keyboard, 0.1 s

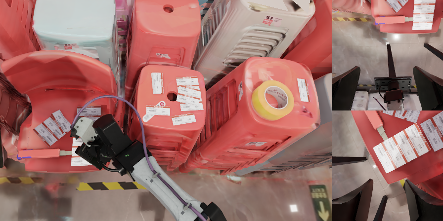R -97 822 169, -65 73 22, 41 9 91, 54. L -322 630 112, -1 89 45, 100 -2 6, 87. Camera 975, 15 92 36, 99 -17 0

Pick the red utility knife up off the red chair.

R> a9 f5 q2
